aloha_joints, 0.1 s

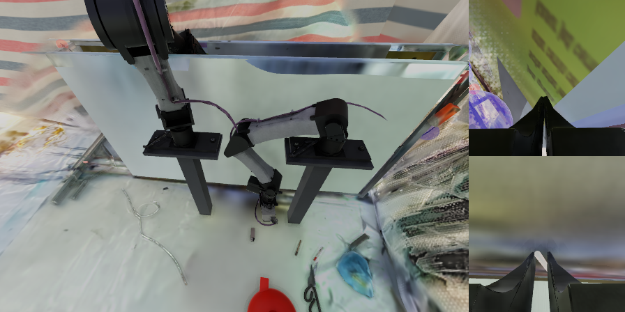R joints 76 209 75 48 13 -113, 104 -70 13, 23 3 -97, -15 99 0, 11. L joints 21 61 40 -37 30 -83, 273 191 619, 62 -30 -72, 78 19 59, 0. Camera -399 -2 892, 64 10 -76, 11 -99 -4
[0.367, 1.056, 0.704, -0.642, 0.526, -1.454, 0.00, 1.328, 3.643, 1.313, 0.844, 0.220, -1.977, 0.13]

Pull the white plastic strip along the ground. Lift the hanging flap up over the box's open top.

[0.315, 1.042, 0.697, -0.628, 0.496, -1.497, 0.00, 1.330, 3.642, 1.313, 0.844, 0.223, -1.966, 0.00]
